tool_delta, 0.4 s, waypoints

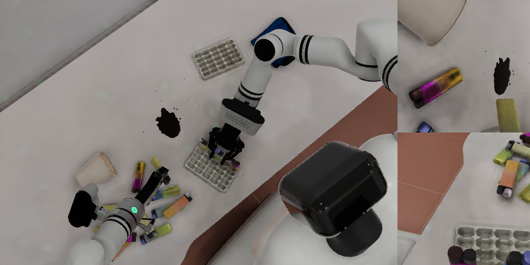R 50 1182 251, -33 76 -55, -86 0 51, 26. L -88 1106 187, 33 72 62, 39 -70 60, 22. Camera 1203, 0 97 26, 100 0 0

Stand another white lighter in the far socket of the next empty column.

R500500500500500500501 L485531520492493423478
